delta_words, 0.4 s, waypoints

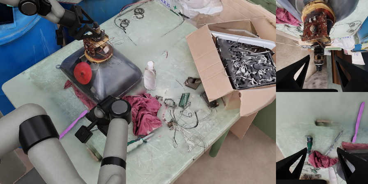R -107 978 525, -1 100 0, -70 -1 71, 89. L -165 806 859, 73 64 25, -31 -1 95, 71. Camera 1086, 0 82 58, 100 0 0

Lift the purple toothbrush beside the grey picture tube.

L left 21 up 20 near 11 tipnear 1 cw 1 open 1
